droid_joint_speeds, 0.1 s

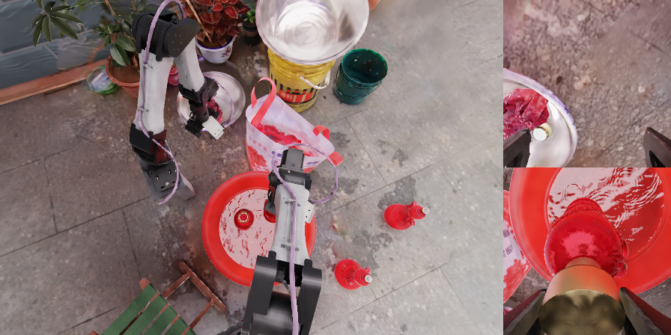R joints 51 133 97 -54 -1 104, 275 26 406, -1 1 -100, -80 -60 0, 47. L joints 37 133 39 0 0 101, 181 446 250, -6 -4 -100, -90 -44 7, 77. Camera 137 -59 1167, 14 28 -95, 89 -46 0

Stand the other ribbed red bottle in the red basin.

[0.08, 0.37, 0.13, 0.26, 0.03, 0.08, 0.98, -0.40, -0.15, -0.22, 0.01, 0.01, -0.07, 0.13]
